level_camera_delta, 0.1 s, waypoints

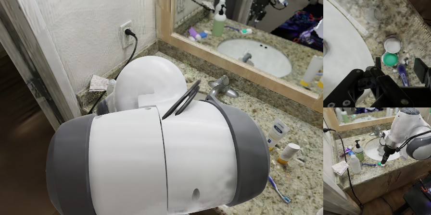R -74 740 536, -2 98 21, -100 0 -9, 55. Camera 813, 0 76 65, 100 1 0

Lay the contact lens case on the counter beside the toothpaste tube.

R502536509500489500499
